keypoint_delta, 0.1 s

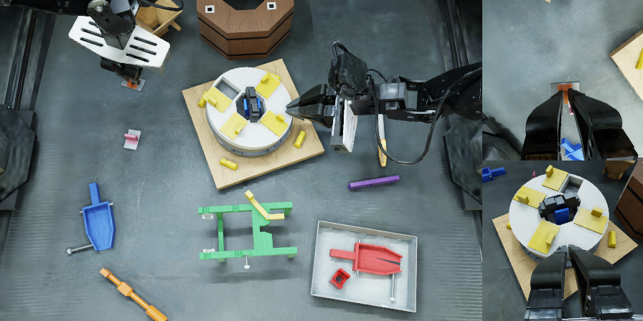R 85 646 318, -88 44 17, 18 -1 98, 1. L -195 640 376, -2 100 7, 94 4 -33, 4. Camera 722, 0 94 33, 100 0 0

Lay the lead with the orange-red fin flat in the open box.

R503509500504507498506507507 L565469493486501498496500499
